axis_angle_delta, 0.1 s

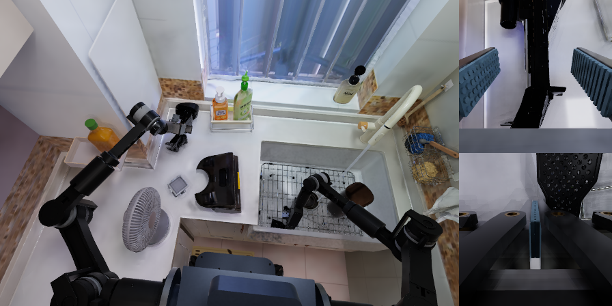R 307 -233 -188, -40 8 -91, 89 -18 -41, 0. L 671 328 131, 56 4 -83, -7 -99 -10, 65. Camera 73 53 1082, 45 3 -89, 9 -100 1

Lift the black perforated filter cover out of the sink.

right position: -0.5 0.1 -1.3; rotation: 0.19 -0.05 0.98 0.4
left position: 0.0 0.0 0.0; gripper: 6.6
